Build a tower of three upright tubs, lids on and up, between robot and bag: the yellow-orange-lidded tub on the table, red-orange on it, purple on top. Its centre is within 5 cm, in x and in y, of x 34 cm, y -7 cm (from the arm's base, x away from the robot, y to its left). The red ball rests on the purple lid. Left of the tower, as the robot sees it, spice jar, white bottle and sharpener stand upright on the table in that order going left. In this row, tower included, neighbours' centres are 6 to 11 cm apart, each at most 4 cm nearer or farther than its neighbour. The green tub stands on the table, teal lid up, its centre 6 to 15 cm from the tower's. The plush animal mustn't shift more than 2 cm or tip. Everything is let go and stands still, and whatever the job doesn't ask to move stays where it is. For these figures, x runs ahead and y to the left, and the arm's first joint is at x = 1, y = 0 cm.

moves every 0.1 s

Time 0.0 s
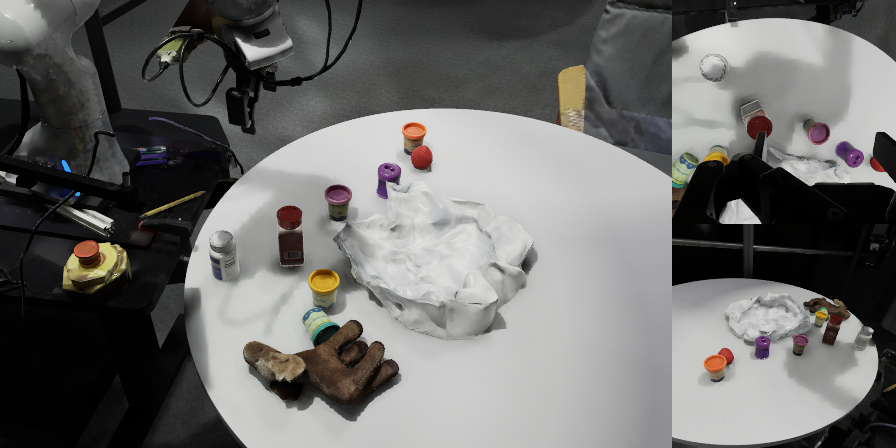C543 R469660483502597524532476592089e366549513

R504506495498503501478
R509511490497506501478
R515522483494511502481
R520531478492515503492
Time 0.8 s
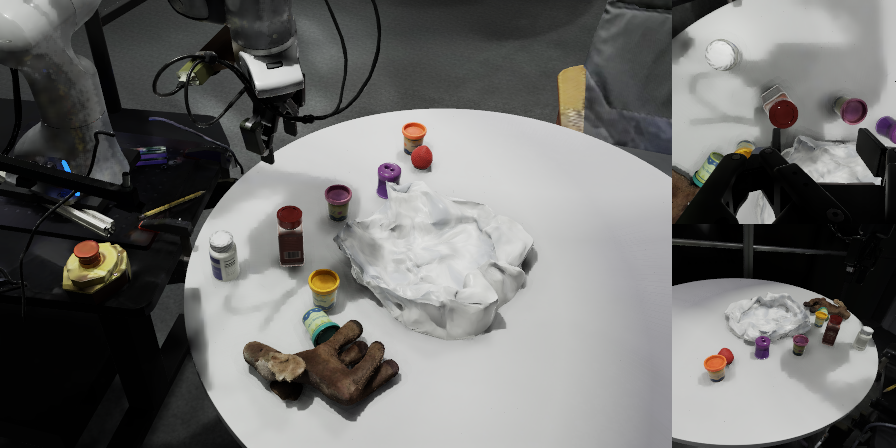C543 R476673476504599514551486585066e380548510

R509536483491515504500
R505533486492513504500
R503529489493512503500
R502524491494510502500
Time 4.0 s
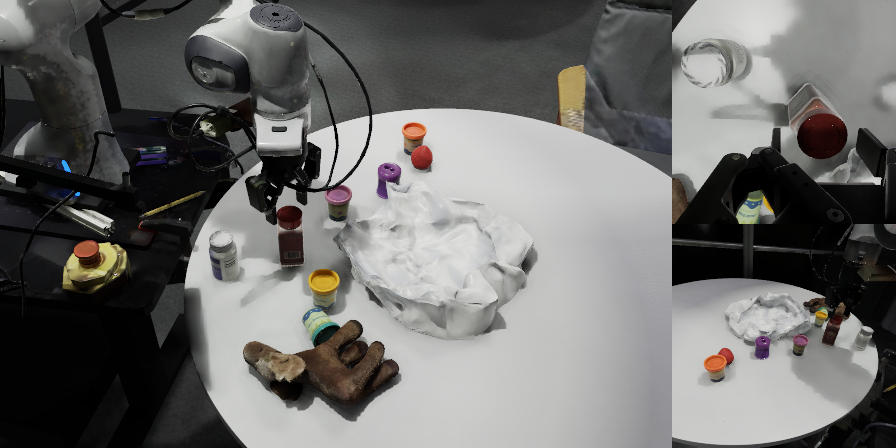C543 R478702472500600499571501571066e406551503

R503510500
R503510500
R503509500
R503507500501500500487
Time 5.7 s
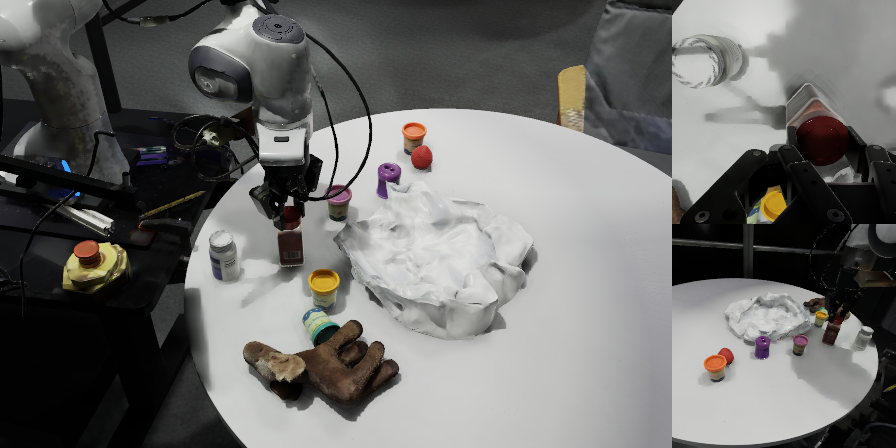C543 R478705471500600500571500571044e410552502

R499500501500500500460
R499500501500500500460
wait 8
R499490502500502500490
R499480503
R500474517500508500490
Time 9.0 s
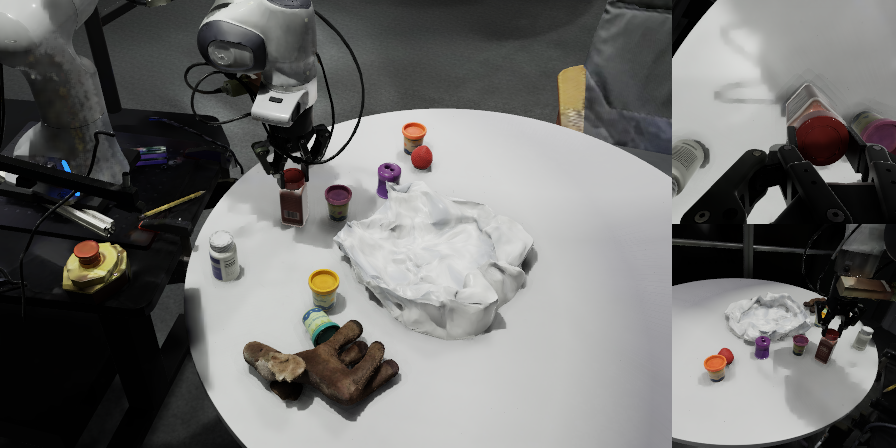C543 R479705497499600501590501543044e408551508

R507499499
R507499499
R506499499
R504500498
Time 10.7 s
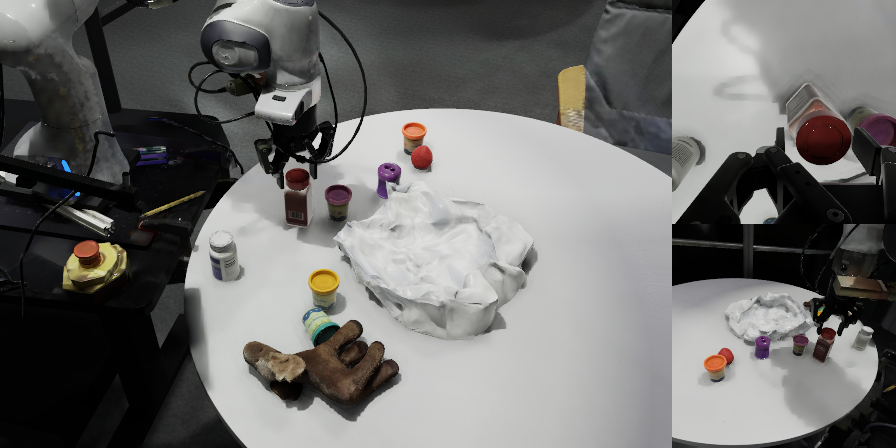C543 R481705497499600500591501542062e409551508

hold
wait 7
R500488499500502500500
R500476497500503500500
R503471484500507500500
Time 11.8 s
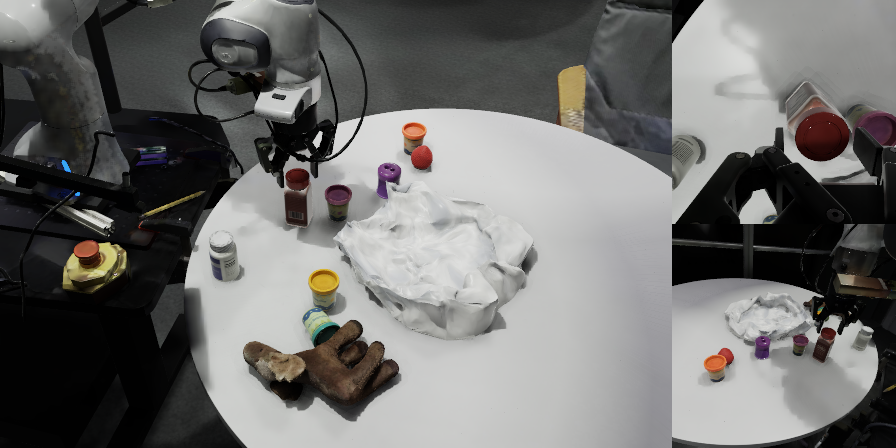C543 R481703496500600500591500541062e407551508

R505468472500511500500
R508469462501514500500
R506477470501511501500
R507488469501511502511
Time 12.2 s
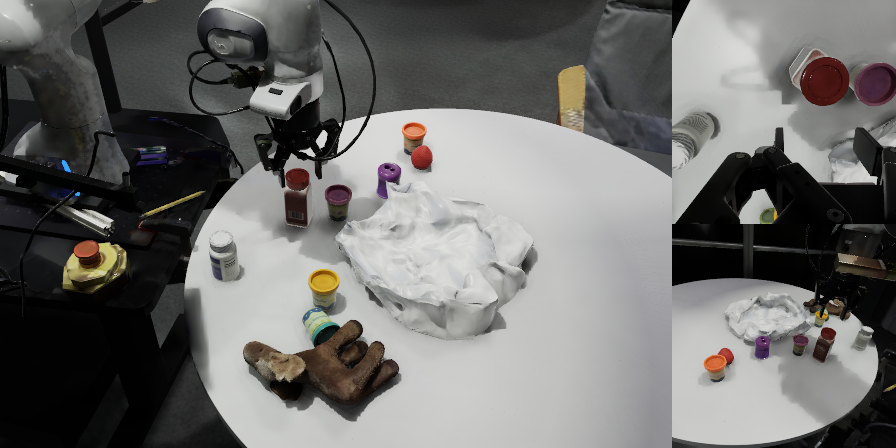C543 R483696486501600499595499531063e402549508

R509497468502511502511
R511503462502513502509
R510506467502511502500
R512510465502511502500
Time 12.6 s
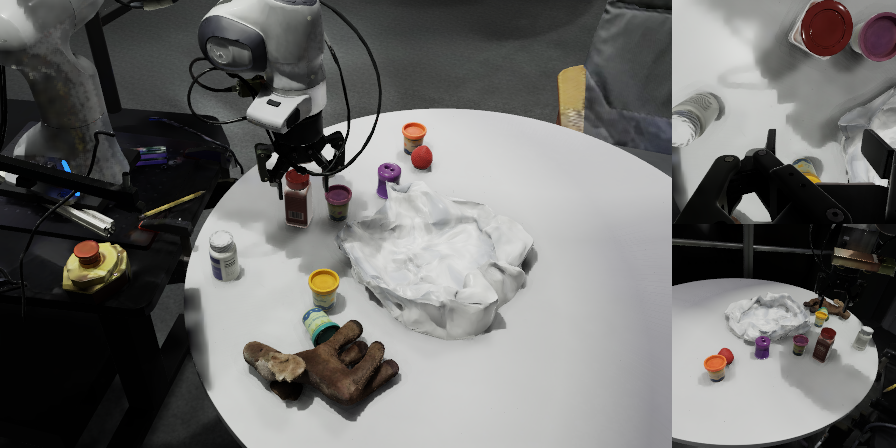C543 R485696475502600498598499521074e404550505

R514512464502512502500
R516513460502513502500
R515512467502511502500
R515513466502512502500
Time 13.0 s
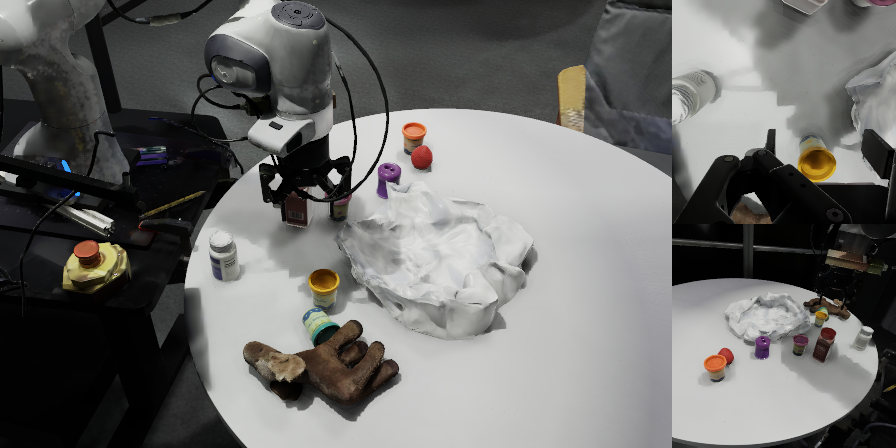C543 R487698464501600498599499511074e410552501

R515513467503512502500
R515512468503511501500
R514510471503510501500
R513509476502508501500
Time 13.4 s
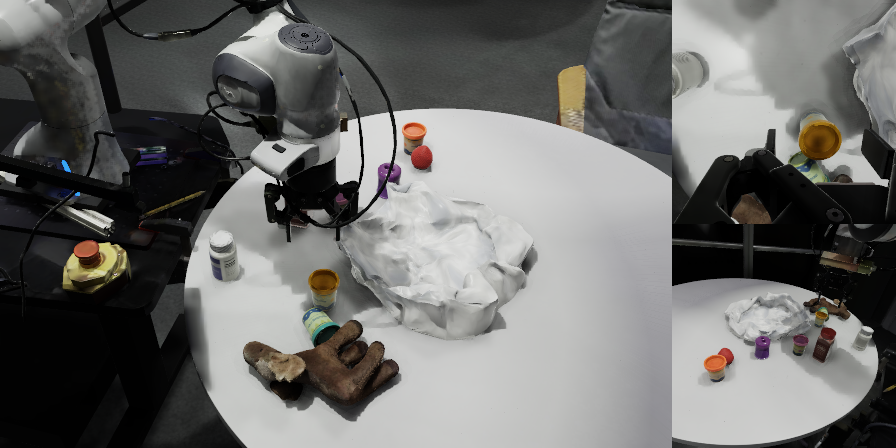C543 R489701454501600498600499501074e415555497

R510506486502506502500
R509505490503505502500
R508504492503505501500
R508504491503505501500
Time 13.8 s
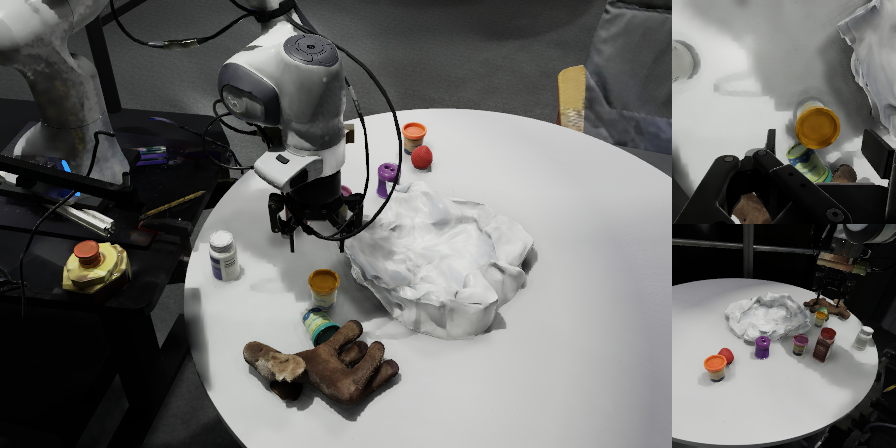C543 R491702450501600498600499497074e418557495

R507504491502505501500
R507504491502504501500
R507504492503504501500
R507504492503504501500
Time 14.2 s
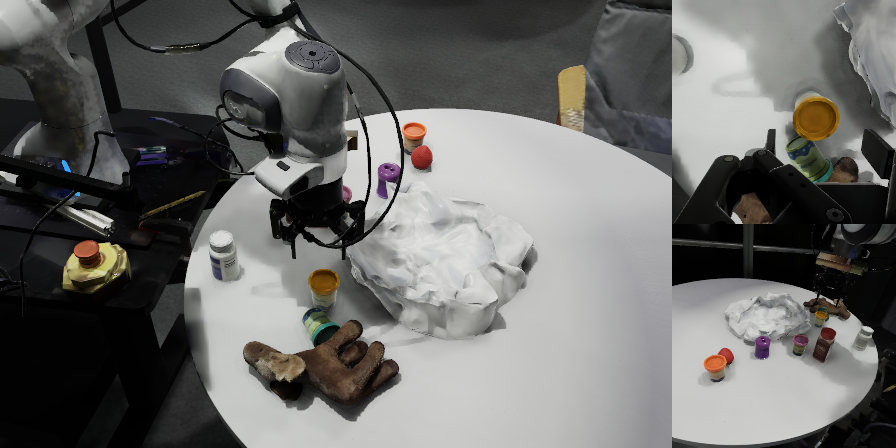C543 R491703447501600498600499494074e419558494

R506503494503504502500
R505502497503503502500
R505501500502502501500
R505501502502502501500
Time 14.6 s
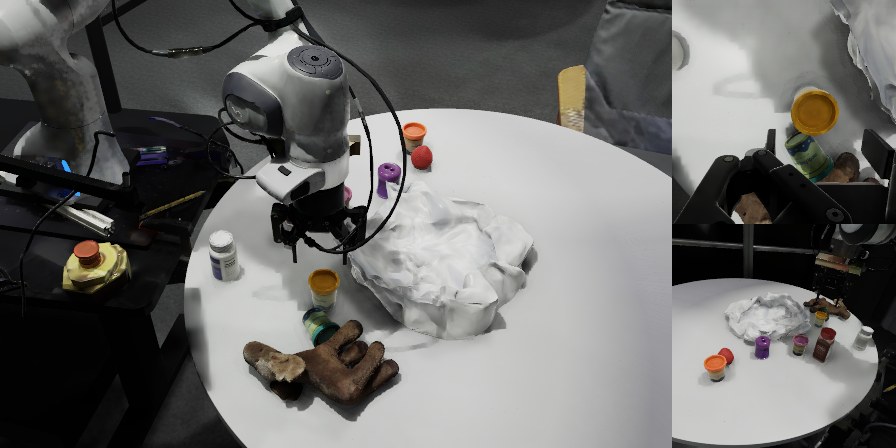C543 R492704445500600498600499492074e420558493

R504501502502502501500
R504501502502502501500
R504501502
R504501502
R503500502
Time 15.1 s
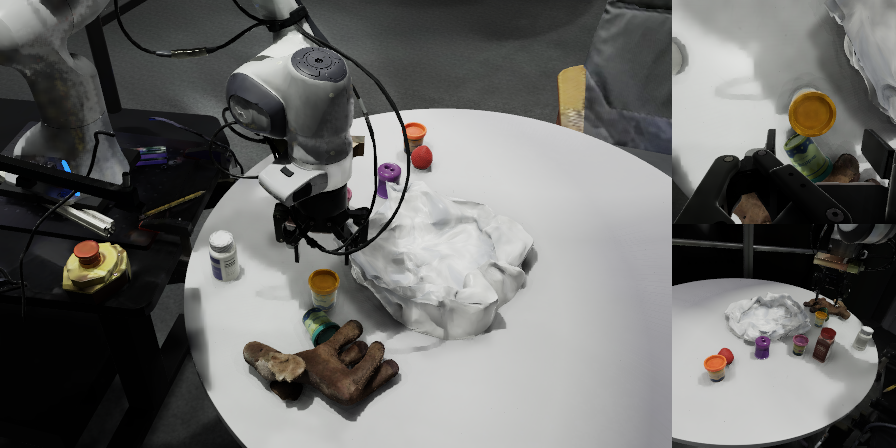C543 R493704445500600500600500491074e421559493

hold
hold
hold
hold
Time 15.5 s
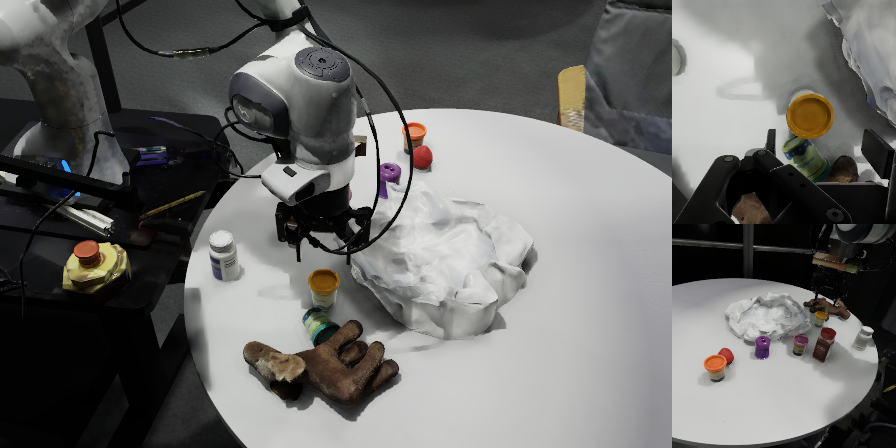C543 R493704446500600500600500491074e422559493

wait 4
R499509500
R498517501
R498525501
R500529500
R502528499
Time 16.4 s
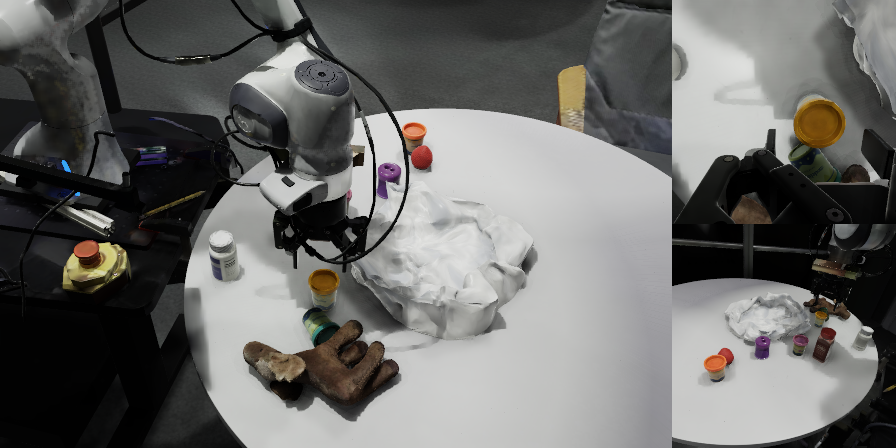C543 R491709446498600501599502490074e425561492

R504525499
R505520499
R506515499499498498500
R507513499499498498500
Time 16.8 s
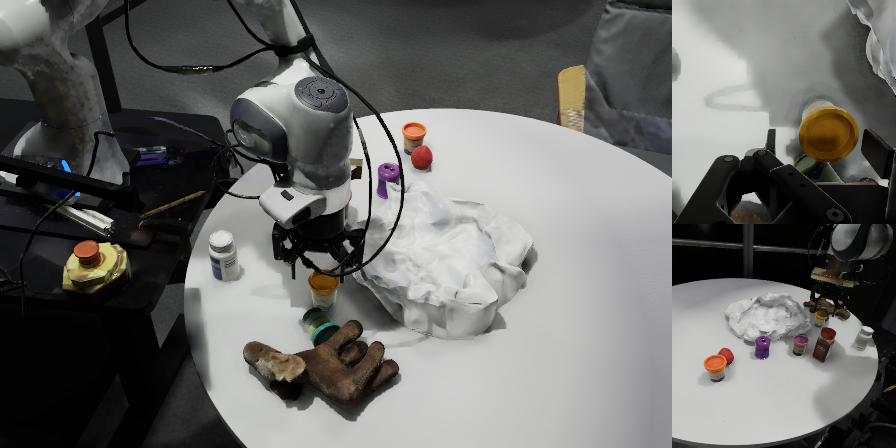C543 R491715446497600501599503490074e428564491

R507512499500498497500
R507512499500498497500
R506512499499499497500
R505509498499499498487
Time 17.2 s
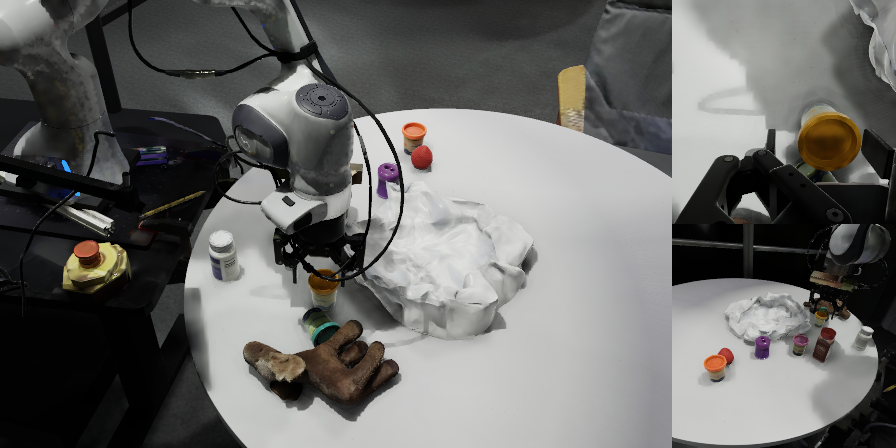C543 R491718446497600501599503490072e430565490

R505506498499499498487
R506503498499499497490
R506502498
R505502499
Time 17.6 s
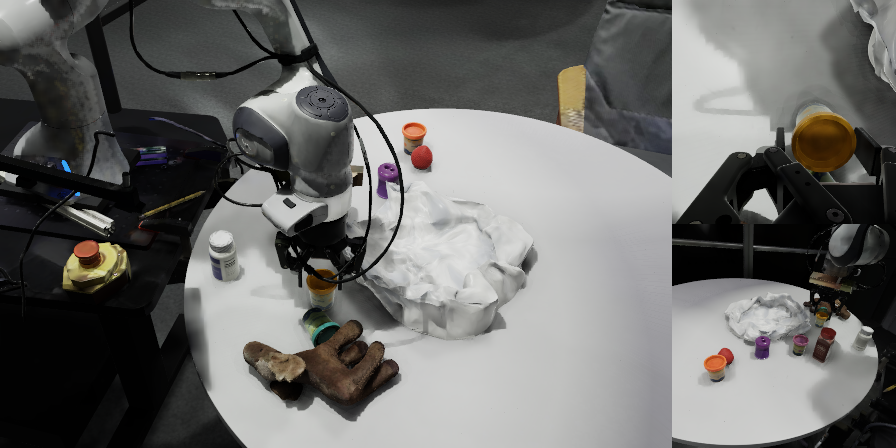C543 R492718446498600500600502490061e430566490

R503503499
R501502499
hold
hold
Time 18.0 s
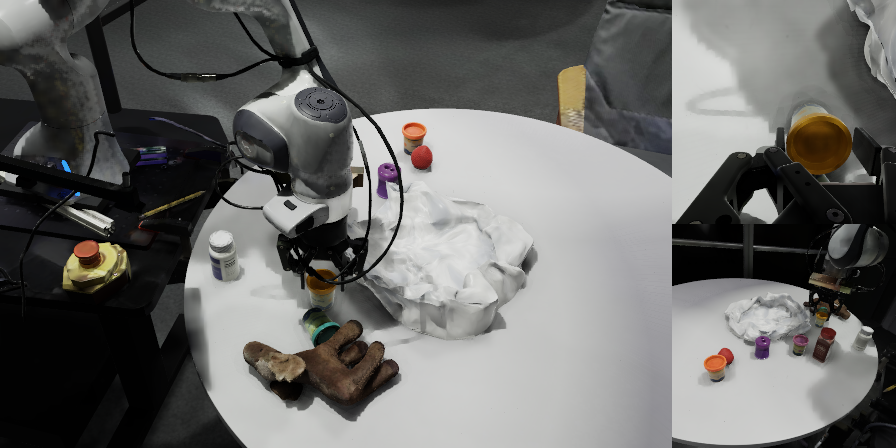C543 R493719446500600500600500491061e431566489

hold
R499499501500500500460
R499499502500500500460
R499499502500500500460
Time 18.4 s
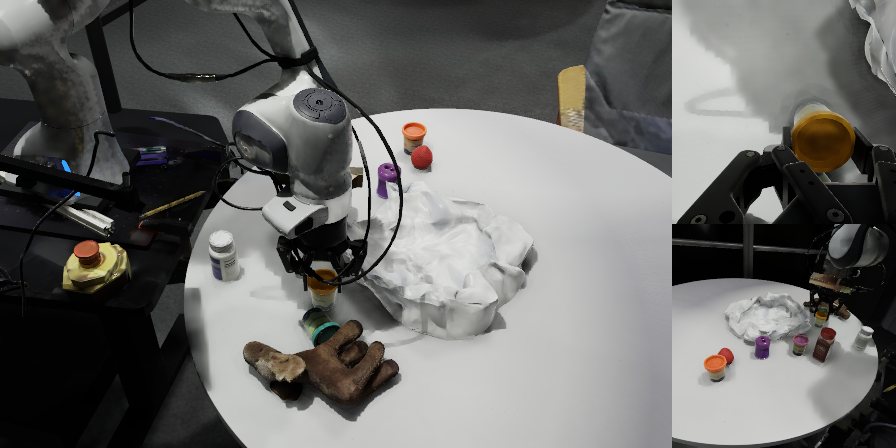C543 R493719446500600500600500491051e431566489

R499499502500500501460
R499499502500500501460
R499499502500500501460
hold
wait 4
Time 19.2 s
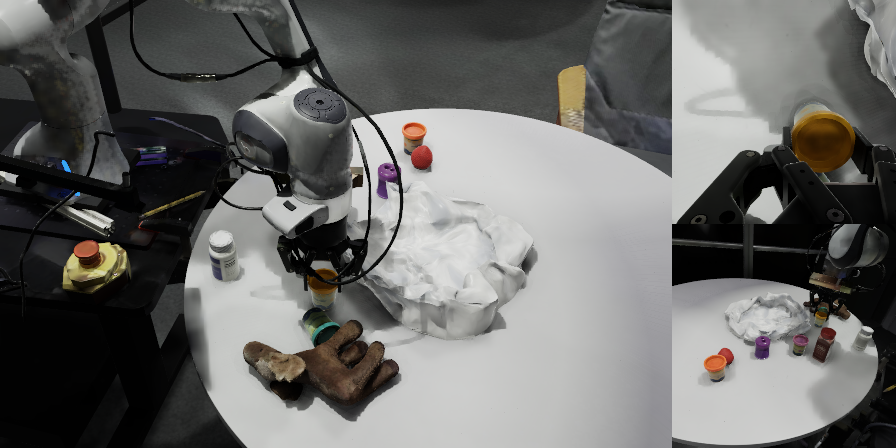C543 R493719446500600500600500491051e431566489

hold
hold
R498499499
R498499499
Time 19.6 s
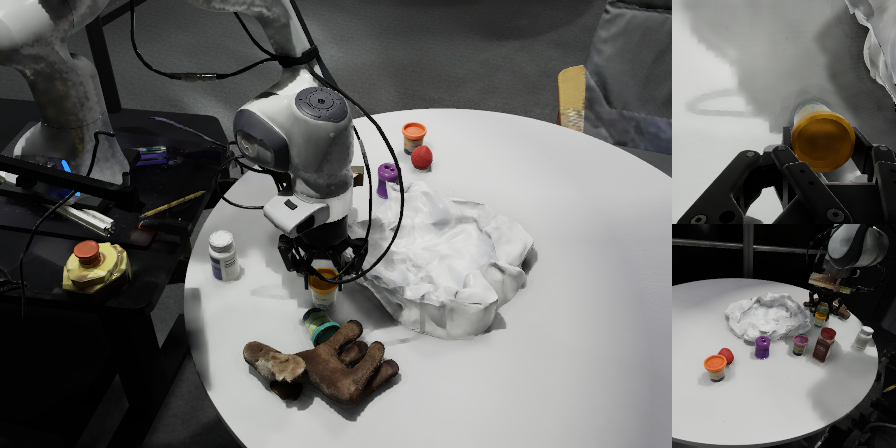C543 R493719446500600500600500492051e431566489

R498499498
R498499498
R499499498
hold
